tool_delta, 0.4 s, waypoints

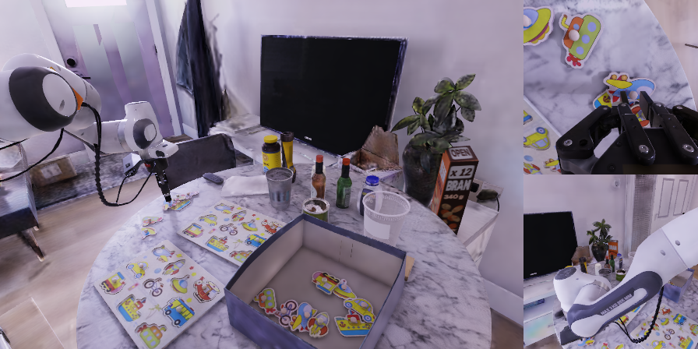R -380 565 905, 7 100 -3, -41 6 91, 23. Camera 599, -3 48 88, 100 6 0

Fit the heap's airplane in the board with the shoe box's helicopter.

R501503515499501501501
